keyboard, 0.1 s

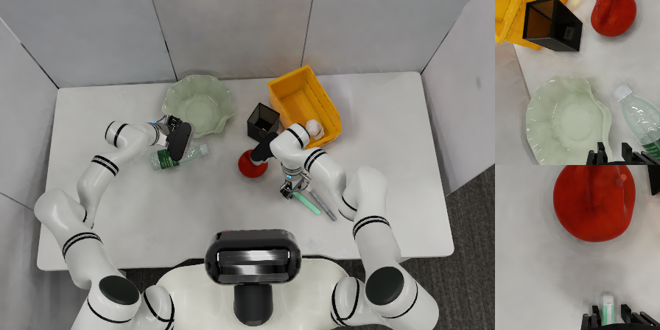R 121 1299 385, 9 99 -7, 66 -1 75, 34. L -217 1208 536, 20 88 43, -36 47 -80, 27. Camera 1313, -1 94 34, 100 1 0

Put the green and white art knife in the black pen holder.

R> x5 L> x1
